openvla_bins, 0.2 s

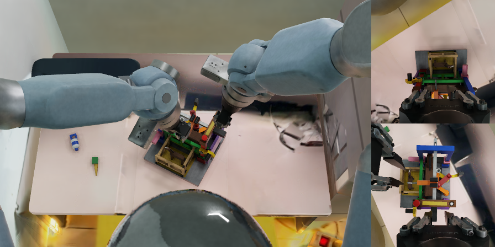R 84 -3 1150, -14 34 93, 46 -81 37, 25. L -18 28 1138, 16 28 95, -85 -44 27, 31. Camera 1215, 0 -43 -90

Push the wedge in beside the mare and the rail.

124 125 122 140 120 127 61 113 136 130 111 128 133 78
